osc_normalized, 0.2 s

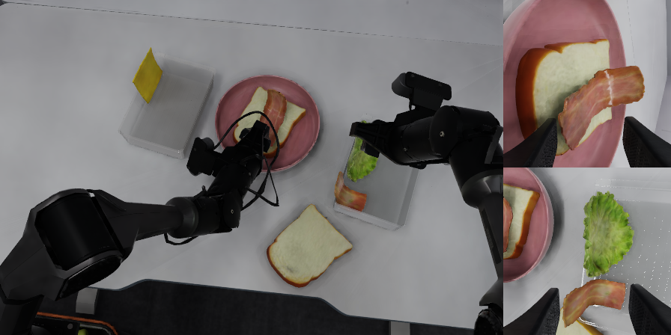R 367 -224 168, 30 23 -93, -8 -96 -26, 49. L 406 -16 63, 83 -22 -51, 46 -26 85, 47. Camera 7 -50 923, 37 4 -93, 11 -99 0

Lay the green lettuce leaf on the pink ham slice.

[0.000, 0.000, 0.000, 0.000, 0.000, 0.000, 0.03, -0.046, 0.058, 0.130, 0.031, 0.011, -0.037, 0.04]
